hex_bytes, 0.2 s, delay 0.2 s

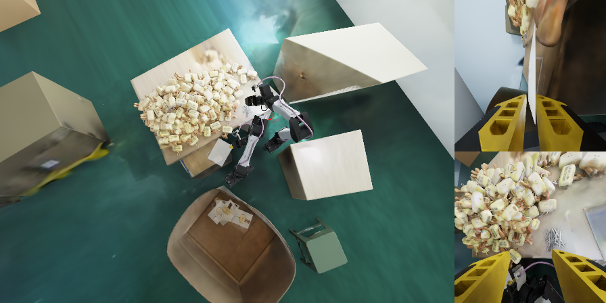R 150 1225 476, -54 78 31, 83 45 33, 59. L 20 1417 187, -92 18 -34, 11 97 22, 12. Camera 1439, 0 99 11, 100 0 0

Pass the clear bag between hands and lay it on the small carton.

8008008008008008005EC7FD81280680080080079B
